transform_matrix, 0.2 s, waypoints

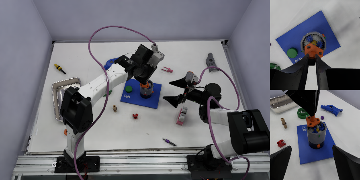R 307 -127 158, 43 90 -1, 90 -43 0, 85. L 364 -18 168, 43 -42 -80, -69 -72 1, 14. Camera -155 47 969, 50 -1 -87, -1 -100 1
right matrix: 0.000 0.901 0.434 0.307 0.007 -0.434 0.901 -0.127 1.000 0.003 -0.007 0.158; gripper: 0.085
left matrix: 0.583 -0.690 0.430 0.364 -0.544 -0.724 -0.424 -0.018 0.604 0.013 -0.797 0.168; gripper: 0.014

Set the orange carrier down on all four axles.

right matrix: -0.002 0.901 0.434 0.307 0.007 -0.434 0.901 -0.127 1.000 0.005 -0.006 0.158; gripper: 0.086
left matrix: 0.569 -0.671 0.475 0.373 -0.513 -0.741 -0.433 -0.026 0.643 0.003 -0.766 0.173; gripper: 0.000
